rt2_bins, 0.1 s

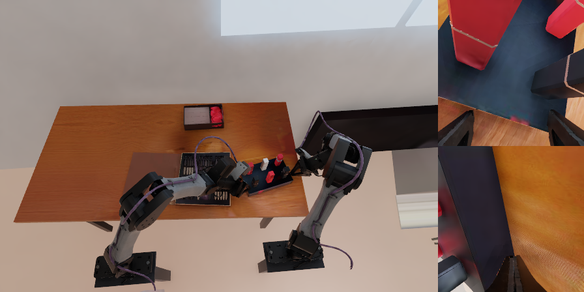R 308 -378 21, -4 68 -74, 0 -74 -68, 0. L 269 -155 39, 13 -71 -70, -80 -49 35, 57. Camera -92 -30 986, 50 -3 -86, -8 -100 -1

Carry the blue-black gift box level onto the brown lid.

0 129 128 129 128 127 129 255 128 128 131 127 128 127 95
